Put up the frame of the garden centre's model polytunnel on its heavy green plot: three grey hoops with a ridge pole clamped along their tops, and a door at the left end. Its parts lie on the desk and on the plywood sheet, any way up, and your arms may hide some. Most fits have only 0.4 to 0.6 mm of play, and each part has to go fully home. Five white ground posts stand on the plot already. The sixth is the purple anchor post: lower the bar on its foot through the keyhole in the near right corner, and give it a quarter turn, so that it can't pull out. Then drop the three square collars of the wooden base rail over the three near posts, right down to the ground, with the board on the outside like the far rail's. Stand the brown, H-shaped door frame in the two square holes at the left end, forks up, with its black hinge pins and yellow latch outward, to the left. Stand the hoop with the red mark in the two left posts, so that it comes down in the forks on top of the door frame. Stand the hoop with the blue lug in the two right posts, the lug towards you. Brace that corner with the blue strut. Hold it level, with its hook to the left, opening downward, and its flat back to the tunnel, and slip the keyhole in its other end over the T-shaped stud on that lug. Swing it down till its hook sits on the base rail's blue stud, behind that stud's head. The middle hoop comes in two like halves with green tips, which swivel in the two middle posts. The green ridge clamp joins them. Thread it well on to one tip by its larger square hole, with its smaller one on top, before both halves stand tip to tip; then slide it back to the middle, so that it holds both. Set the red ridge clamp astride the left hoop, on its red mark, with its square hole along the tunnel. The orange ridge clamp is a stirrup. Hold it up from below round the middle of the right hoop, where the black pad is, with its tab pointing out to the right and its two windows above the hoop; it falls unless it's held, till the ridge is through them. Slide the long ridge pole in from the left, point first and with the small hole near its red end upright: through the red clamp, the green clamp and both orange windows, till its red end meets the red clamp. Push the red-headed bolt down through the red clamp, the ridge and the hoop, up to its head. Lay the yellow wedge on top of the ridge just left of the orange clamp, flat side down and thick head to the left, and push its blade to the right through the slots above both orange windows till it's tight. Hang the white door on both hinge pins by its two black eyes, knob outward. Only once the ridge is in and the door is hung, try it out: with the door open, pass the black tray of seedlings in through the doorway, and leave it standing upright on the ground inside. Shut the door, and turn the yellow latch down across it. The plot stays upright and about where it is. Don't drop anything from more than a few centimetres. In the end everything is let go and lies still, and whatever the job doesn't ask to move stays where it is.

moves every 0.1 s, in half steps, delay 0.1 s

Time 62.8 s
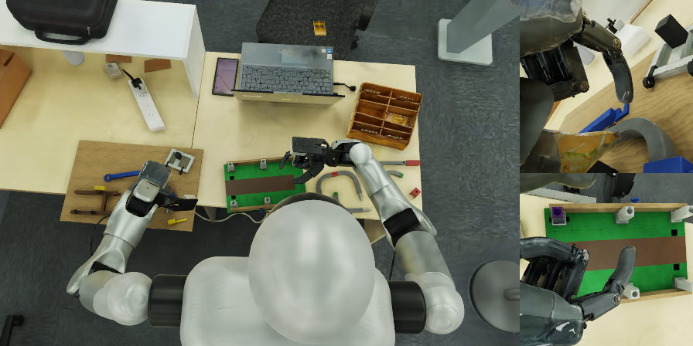C572 R524784343435543438446531578055e596759295 L420821348465594505485500401029e399760264

L499498504e490492509
L492496503
L495498502
hold
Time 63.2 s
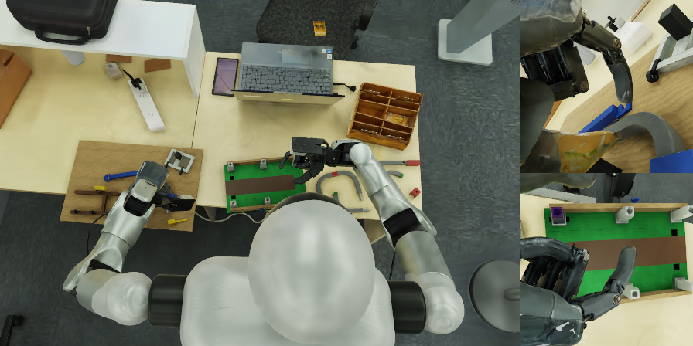C572 R524784343435543438446531578055e596759295 L418821349465593506484500401029e398759265

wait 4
L499506508498502499500
L499512513498504499500
L500510515498504499500
L501508513498504499500
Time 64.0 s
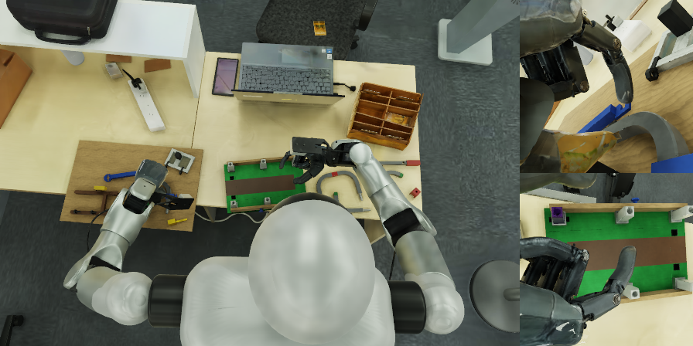C572 R524784343435543438446531578055e596759295 L417822350465593505483499401029e398759267

L503504510
L502506507501504498500e495492513
L502510505e495492513
L493508508
